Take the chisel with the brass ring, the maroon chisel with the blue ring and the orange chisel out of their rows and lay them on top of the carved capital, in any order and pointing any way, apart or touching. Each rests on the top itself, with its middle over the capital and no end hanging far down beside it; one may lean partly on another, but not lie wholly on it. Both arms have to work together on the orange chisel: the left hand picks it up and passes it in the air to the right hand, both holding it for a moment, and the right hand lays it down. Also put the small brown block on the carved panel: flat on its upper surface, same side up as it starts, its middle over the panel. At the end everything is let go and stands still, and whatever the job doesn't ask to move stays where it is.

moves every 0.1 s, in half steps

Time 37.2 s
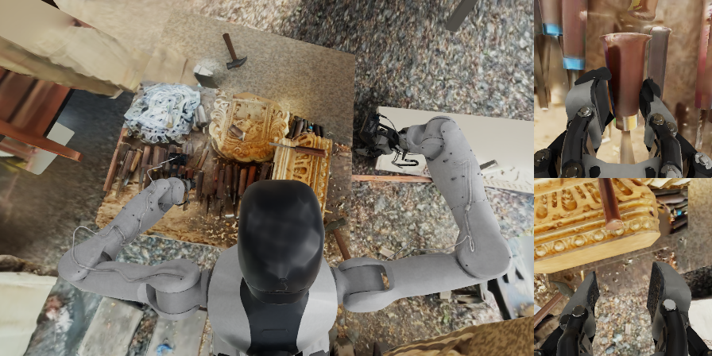C569 R578730368436571529541500591049e628686272 L420798363504587549600500492027e374724269

L500472502
L500486504
L500494502
L500494502
L500494502
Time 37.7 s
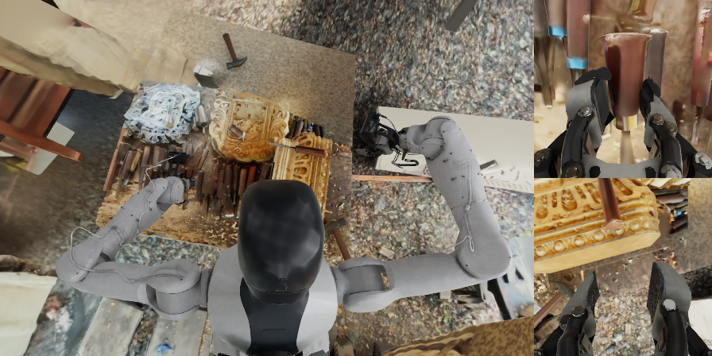C569 R578730368436571529541500591049e628686272 L420796363504587550600500492027e374723268

L498496502
hold
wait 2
L516488498500506500490
L531478495500512500490
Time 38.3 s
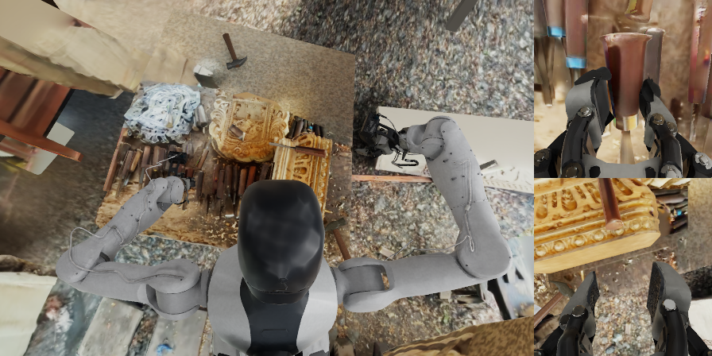C569 R578730368436571529541500591049e628686272 L422795363505587549599500490027e374723269

L557460492500520500490
L576448488500526500490
L594438487502532498490
L596434486502532498490
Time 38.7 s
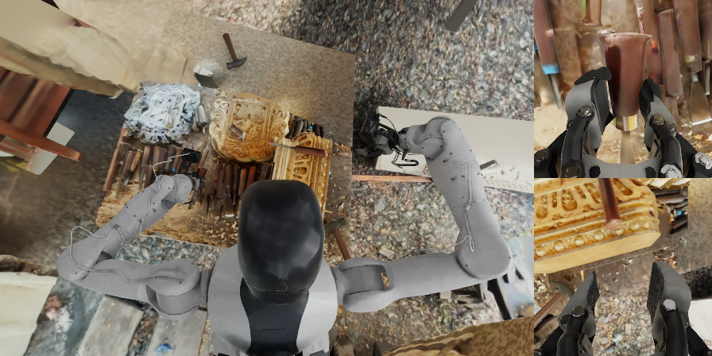C569 R578730368436571529541500591049e628686272 L436785359514587547596500472027e375723272

L598432486502532498490
L598432486504534498490
L598432486504534500490
L598432484502532500490e528520561
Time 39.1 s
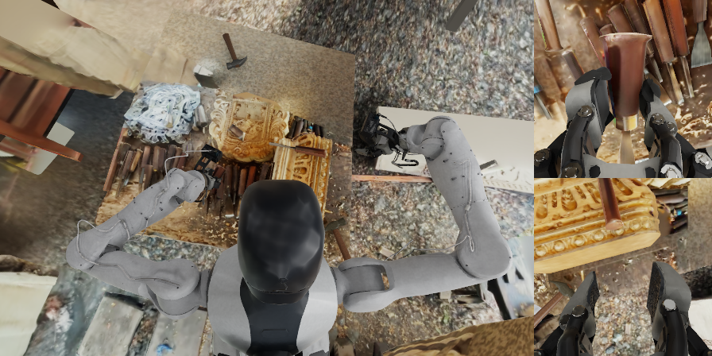C569 R578730368436571529541500591049e628686272 L455772355524587542587500451027e378725281

L598430484502532498490
L598432486502534498490
L594434485502532498490
L590436487502530498490
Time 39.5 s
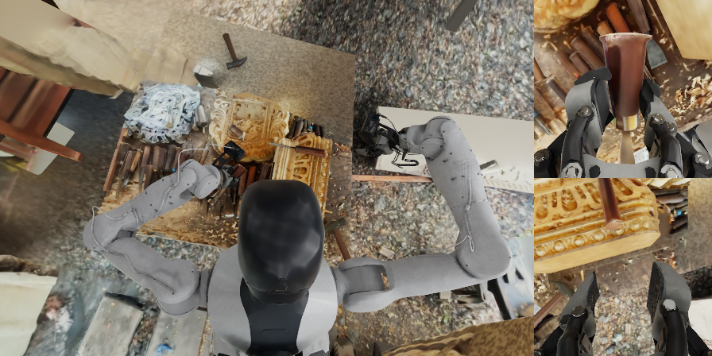C569 R578730368436571529541500591049e628686272 L474759352534587536574499432027e386727295

L576448488502526498490e535466556
L563460490502520500490e528458545
L553472493502518502490
L555476490500518500490
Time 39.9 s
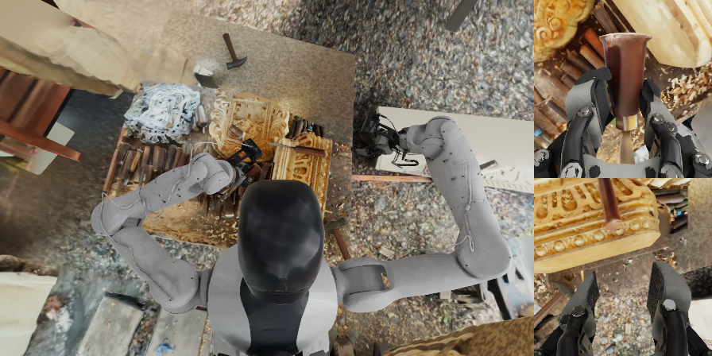C569 R578730368436571529541500591049e628686272 L487751350539587531563500422027e393721304

L557484490500518500490
L560490488500518500490e529466531
L560496486500518500490e527460529
L555498492502516502490
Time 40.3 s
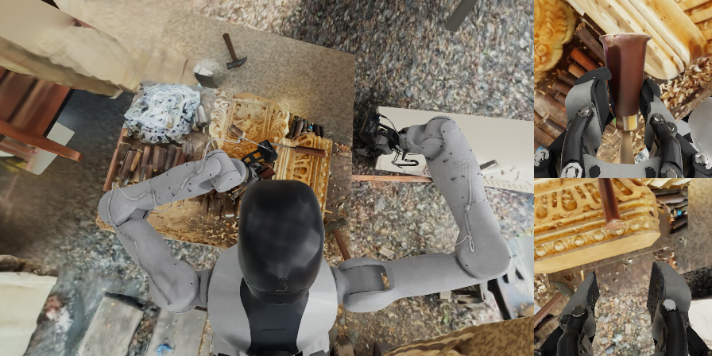C569 R578730368436571529541500591049e628686272 L499749347543587526553500415027e399716311

L558502488500518502490
L560504488500518500490
L560504488500516500490e536470526
L560504488500516500490e536462524
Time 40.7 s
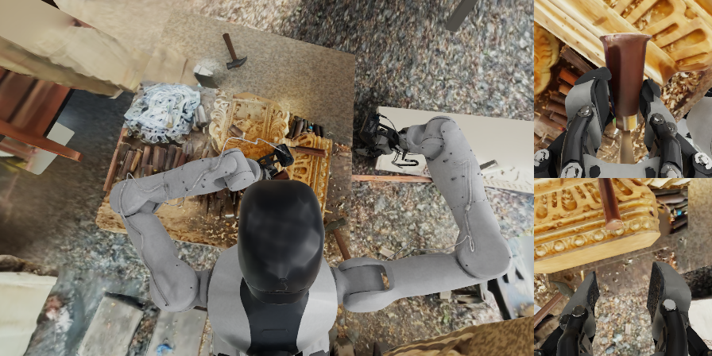C569 R578730368436571529541500591049e628686272 L511749344546586521542499409027e407714317

L555502490502518502490
L558504488500518502490
L560504488500516500490
L560504488500516500490e546480519
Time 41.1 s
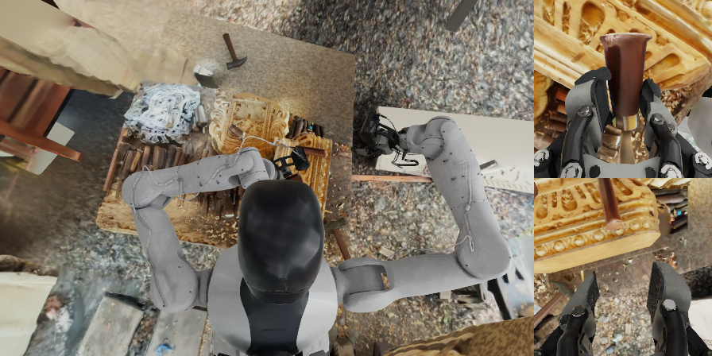C569 R578730368436571529541500591049e628686272 L522750342548587515531499405027e416711321

L558506488500516500490e545478517
L551508491502516502490
L535508492500510500490
L525514494
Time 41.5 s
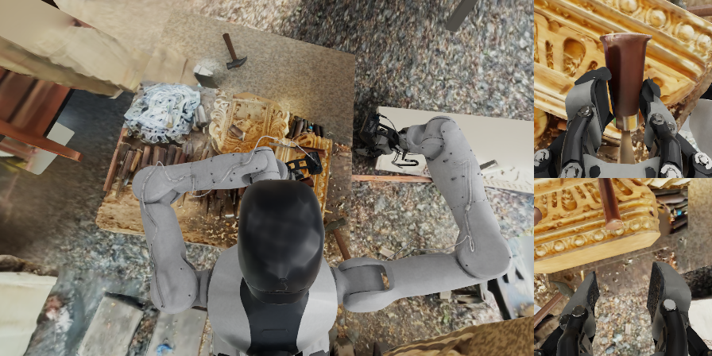C569 R578730368436571529541500591049e628686272 L531750340549586511523500403027e423708324

L520520498
L519524494e516492504
L515520495e512488503
L508512499
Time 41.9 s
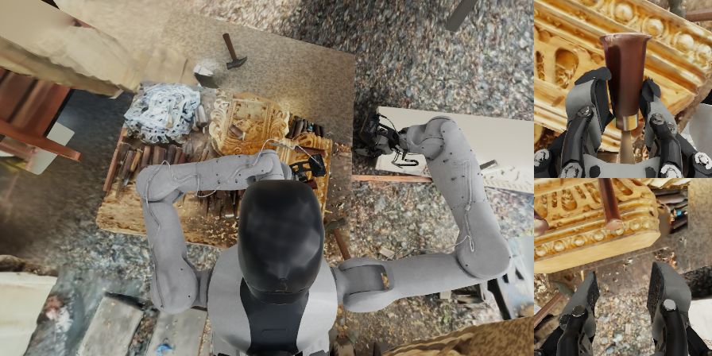C569 R578730368436571529541500591049e628686272 L534754340549586511523500403027e425708324

L504512498
L502512500
L502516500
L502518498
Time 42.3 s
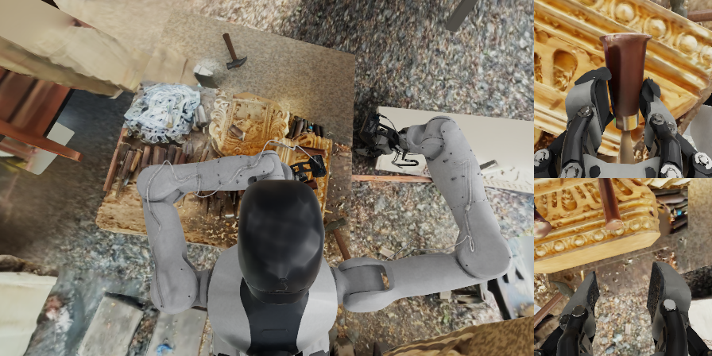C569 R578730368436571529541500591049e628686272 L534756340549586511523500403027e426708324

L502518496
L502514496
L502508496
L502504498
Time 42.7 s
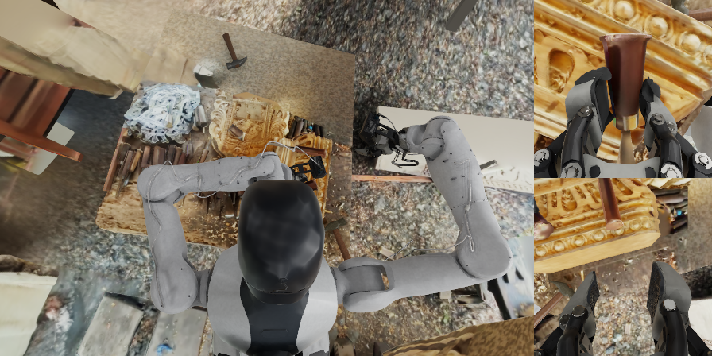C569 R578730368436571529541500591049e628686272 L535757340549586511523500403027e426709324

L502504498
L502504498
L502504498
L502504498
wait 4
L500500500500500500519
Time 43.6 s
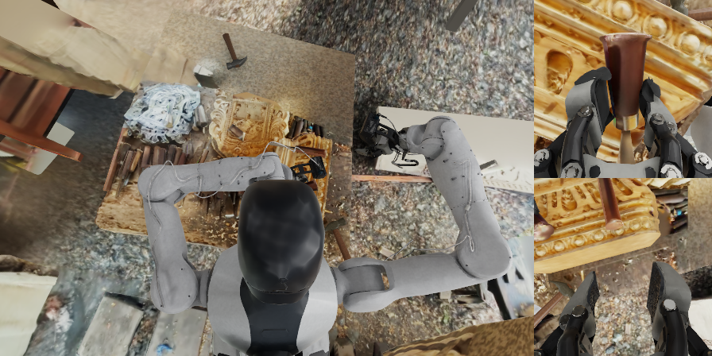C569 R578730368436571529541500591049e628686272 L535758340549586511523500403028e426709325

L500500500500500500519
L500500500500500500516
hold
hold
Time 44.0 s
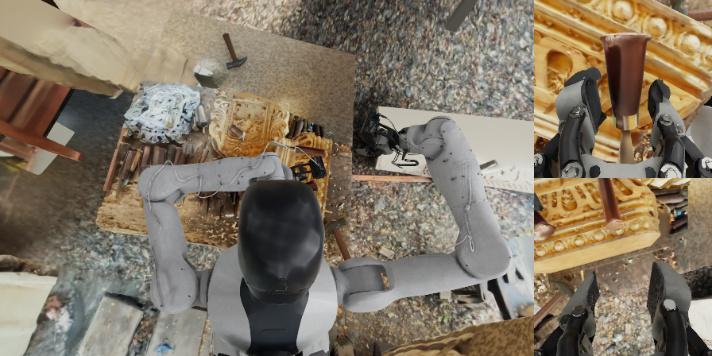C569 R578730368436571529541500591049e628686272 L535758340549586511523500403045e426709324

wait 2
L500482500
L500462500
L490444503502498500500
L475440508502496500500
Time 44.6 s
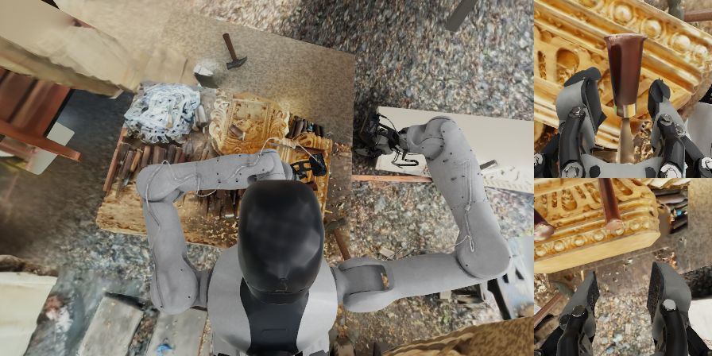C569 R578730368436571529541500591049e628686272 L533751340548587511523500403045e425706324

L458464516502490500500
L448488519500486500500
L442502516500486500500
L442504514500488500500
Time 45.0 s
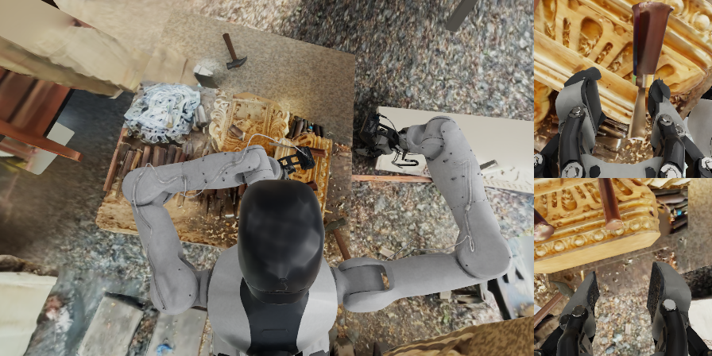C569 R578730368436571529541500591049e628686272 L523748343547587516532500405045e417705321

L442506514500488500500e448494477
L442506516500486500500e449492473
L440506516500486500500
L442506514500486500500
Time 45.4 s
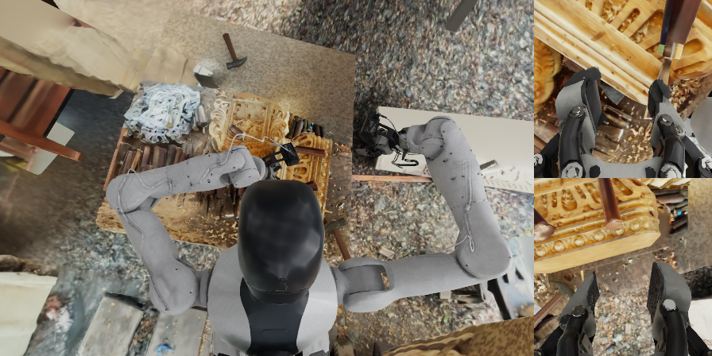C569 R578730368436571529541500591049e628686272 L512749346546587520540500409045e407704316

L442508514500486500500
L442512514500486500500
L442516516500486500500
L444518514498486500500
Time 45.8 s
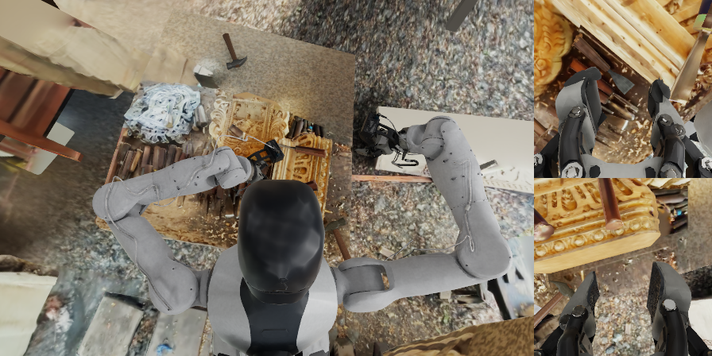C569 R578730368436571529541500591049e628686272 L500751350544586525549500413045e399706310

L444518514498486500500
L444520514500486500500
L444524514500486500496
L446526513498486500500
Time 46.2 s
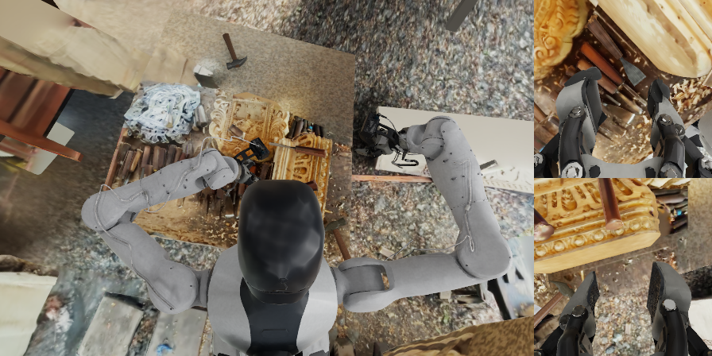C569 R578730368436571529541500591049e628686272 L490755353541586529557500418043e392708304

L446528513498486500500
L446528513500488502500
L447528511500488502500
L449528511500486500500
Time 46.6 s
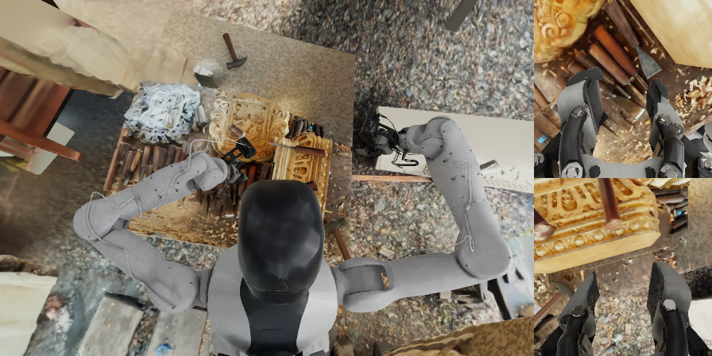C569 R578730368436571529541500591049e628686272 L479760356538586533565501424041e386710298

L449530511498486500500
L449530511498486500500
L446528513500486500500
L446530513500488500500
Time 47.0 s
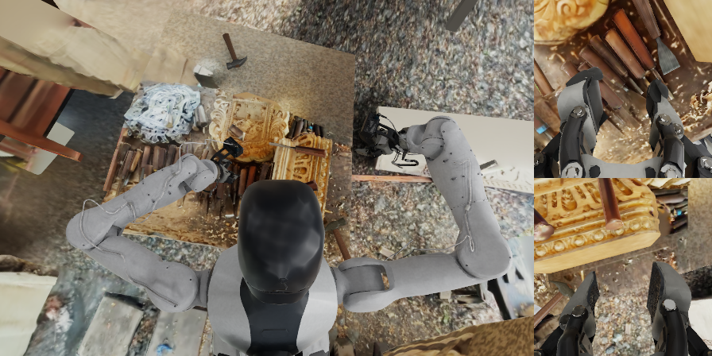C569 R578730368436571529541500591049e628686272 L469766359535586537572500430041e382712291

L449530511498488500500
L447530511498486500500
L446528513500486500500e485518470
L446530513498486500500e487518473
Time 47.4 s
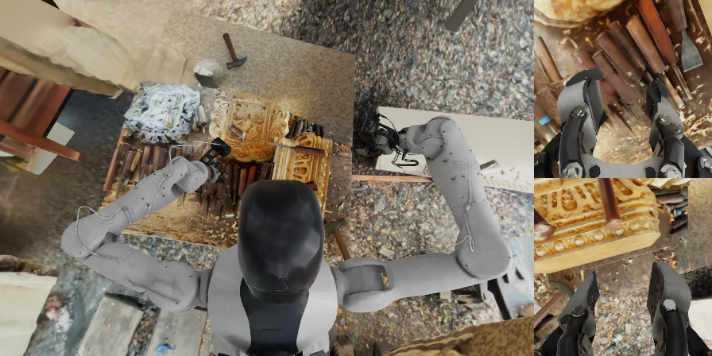C569 R578730368436571529541500591049e628686272 L459772362531586539578500437041e379714286

L449528511498486500495
L446526515500486500495
L446528513500486500500
L444530512498486500500
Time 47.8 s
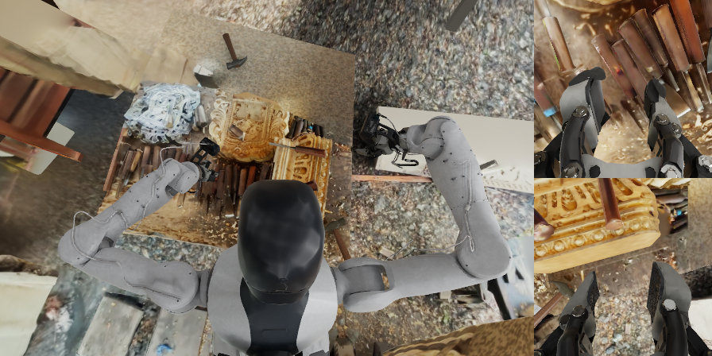C569 R578730368436571529541500591049e628686272 L448777365528586542584500445037e377715281

L447530511498486500500
L446530513500486502500
L447530511498486502500
L444528512498486500500
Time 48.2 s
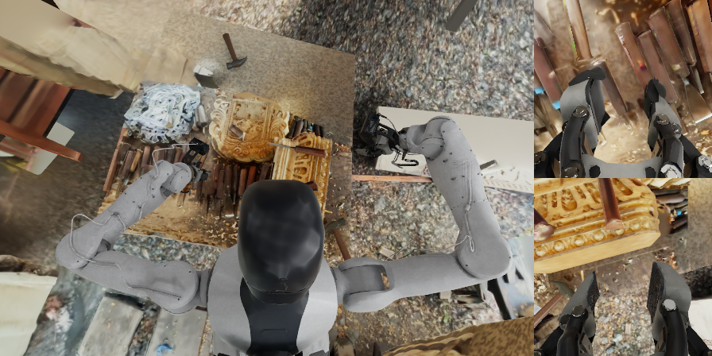C569 R578730368436571529541500591049e628686272 L438782368523586544588500453037e376715278

L444528512500486500500
L447530511500486500500
L447530511498486500500
L444530512498486500500
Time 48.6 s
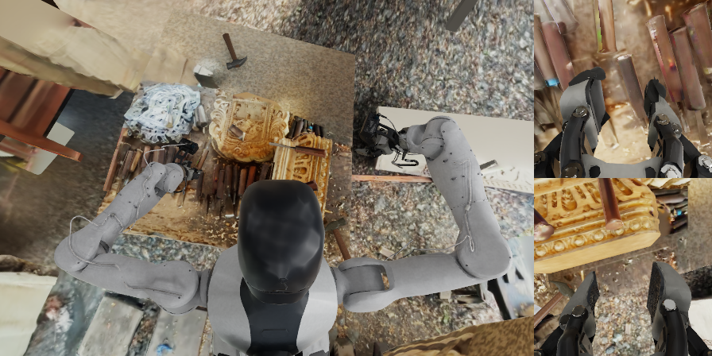C569 R578730368436571529541500591049e628686272 L428788371519586547592500462037e375716276

L444528512498486500500
L447528511498486500500
L447528511500486500500
L449528509500488500500
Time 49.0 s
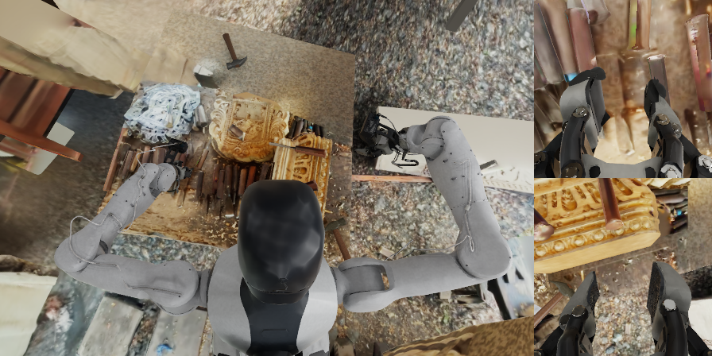C569 R578730368436571529541500591049e628686272 L417793374515586548596500471037e375717275

L468520503498492500500
L472516503498492500495e500512496
L471516505500492500495e500512496
L473516505500492500500
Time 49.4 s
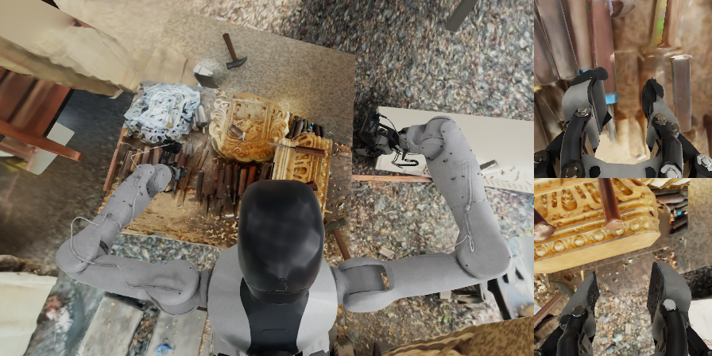C569 R578730368436571529541500591049e628686272 L411797375512586549597500476033e375718274

L479512506
L489504505
L492504501498498500500
L492506501498496500500
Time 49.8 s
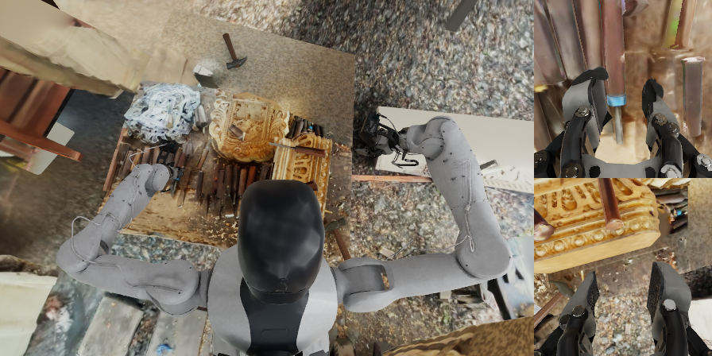C569 R578730368436571529541500591049e628686272 L408798376511587549598500478032e375719275

L490506503
L490506503500498498500
L490506501500498498500
L490508499500496500500
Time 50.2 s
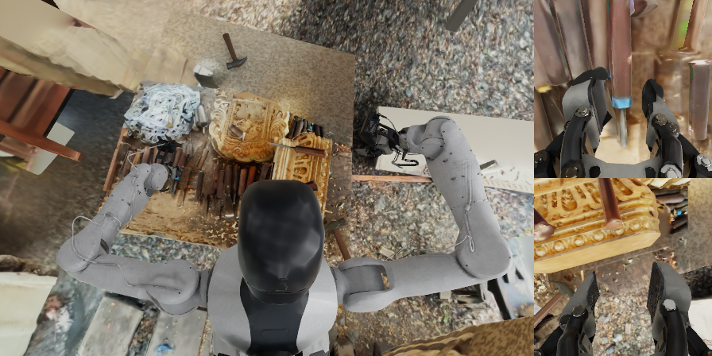C569 R578730368436571529541500591049e628686272 L407799377510586549598500480032e375719275

L492506499
L496504500
hold
hold
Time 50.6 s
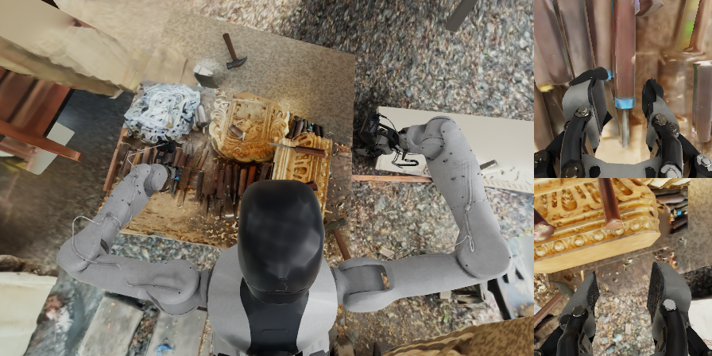C569 R578730368436571529541500591049e628686272 L406799377509586549598500481032e375719275

hold
L498516498
L498530496
L499538494
L500536496
